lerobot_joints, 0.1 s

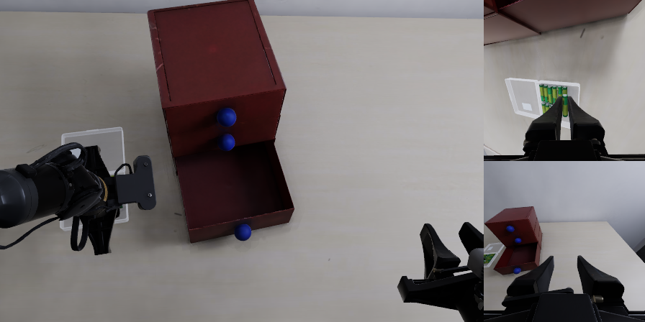R joints 4 14 -19 1 35 1, 175 -286 244, 91 8 -41, 8 -100 -2, 41. L joints -32 99 -41 19 27 31, 271 174 42, 26 4 -96, -94 -20 -27, 9. Camera 14 -19 722, 46 -3 -89, 3 -100 5
{"right_j1.pos": 4.3, "right_j2.pos": 13.6, "right_j3.pos": -18.7, "right_j4.pos": 0.9, "right_j5.pos": 35.3, "right_j6.pos": 0.6, "right_grip.pos": 41, "left_j1.pos": -31.9, "left_j2.pos": 99.2, "left_j3.pos": -41.4, "left_j4.pos": 18.6, "left_j5.pos": 27.3, "left_j6.pos": 30.7, "left_grip.pos": 9}

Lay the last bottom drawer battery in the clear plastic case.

{"right_j1.pos": 4.3, "right_j2.pos": 13.6, "right_j3.pos": -18.7, "right_j4.pos": 0.9, "right_j5.pos": 35.3, "right_j6.pos": 0.6, "right_grip.pos": 42, "left_j1.pos": -29.9, "left_j2.pos": 102.1, "left_j3.pos": -40.3, "left_j4.pos": 15.1, "left_j5.pos": 22.8, "left_j6.pos": 35.4, "left_grip.pos": 0}
